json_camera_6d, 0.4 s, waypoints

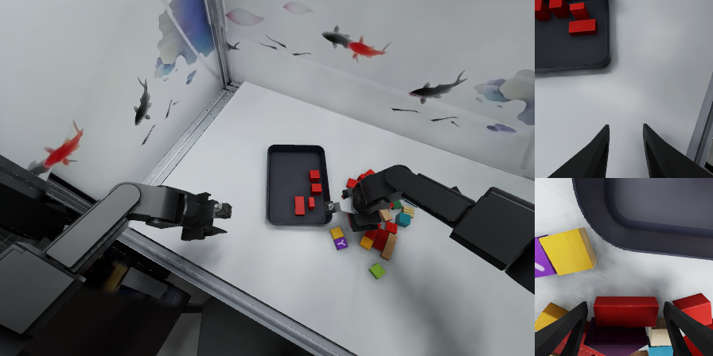R 250 113 695, -1 49 87, -9 -87 48, 74. L -110 115 589, 57 35 74, -4 91 -40, 32. Base. Camera 682, 0 -49 -87
{"right": {"position": [0.250, 0.113, 0.695], "rotation": [-0.996, 0.078, -0.050, -0.093, -0.870, 0.483], "gripper": 0.074}, "left": {"position": [-0.110, 0.115, 0.589], "rotation": [0.821, -0.200, -0.535, -0.039, 0.915, -0.402], "gripper": 0.032}, "base": [0.000, 0.000, 0.000]}

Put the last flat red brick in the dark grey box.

{"right": {"position": [0.249, 0.115, 0.699], "rotation": [-0.996, 0.083, -0.041, -0.093, -0.873, 0.479], "gripper": 0.074}, "left": {"position": [-0.110, 0.115, 0.589], "rotation": [0.825, -0.196, -0.530, -0.045, 0.912, -0.408], "gripper": 0.034}, "base": [0.000, 0.000, 0.001]}
